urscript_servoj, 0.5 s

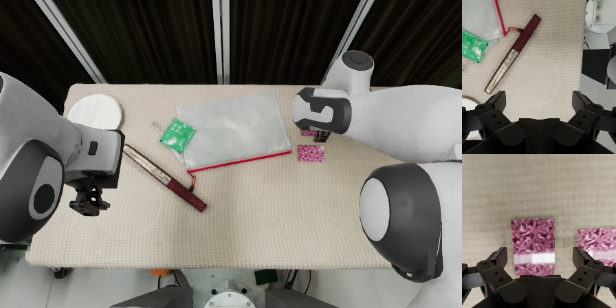R joints -1 33 -1 -114 1 146 44, 607 -272 26, -1 0 -100, -100 3 1, 85. L joints -1 -40 1 -153 -1 113 45, 333 251 298, 0 -3 -100, -100 -1 0, 85. Camera 184 -1 864, 36 0 -93, 2 -100 0
servoj([-0.0149, 0.5750, -0.0236, -1.9849, 0.0192, 2.5479, 0.7676]) # right
rq_move(1) # right
servoj([-0.0124, -0.6930, 0.0195, -2.6746, -0.0154, 1.9766, 0.7901]) # left
rq_move(0) # left

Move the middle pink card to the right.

servoj([-0.0189, 0.6054, -0.0193, -1.9630, 0.0198, 2.5679, 0.7450]) # right
